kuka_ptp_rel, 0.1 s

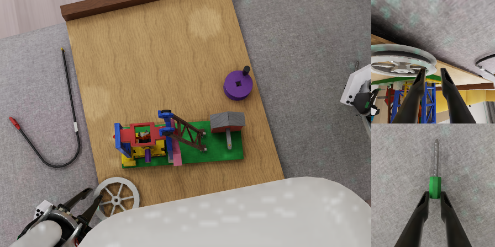R joints -34 -44 33 39 71 -17 38, 312 -347 32, 39 -12 -91, -45 -89 -8, 12. L joints -30 64 -75 -10 127 -8 -11, 213 180 33, 48 -42 -77, 66 75 0, 18. Camera 163 17 781, 19 -4 -98, -20 -98 0

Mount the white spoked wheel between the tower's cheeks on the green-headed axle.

R: GRIP(0.0)
L: PTP_REL {A1 -0.05, A2 -0.31, A3 -0.01, A4 0.38, A5 0.05, A6 0.06, A7 0.02}
L: GRIP(17.6)
